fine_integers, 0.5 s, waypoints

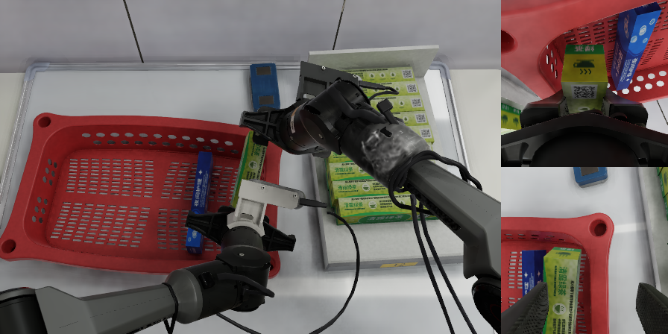R 380 -64 193, 38 18 -91, -14 -96 -24, 65. L 285 9 109, 64 2 -77, 21 96 20, 27. Camera 7 0 868, 43 -1 -90, -3 -100 0
38009,-6378,19277,-28626,2716,-5371,6497,28452,923,10898,3449,24341,1538,2682

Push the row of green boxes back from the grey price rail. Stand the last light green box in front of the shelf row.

36513,-3882,18143,-29269,3008,-4599,6542,28951,678,12152,3044,24080,1579,1031
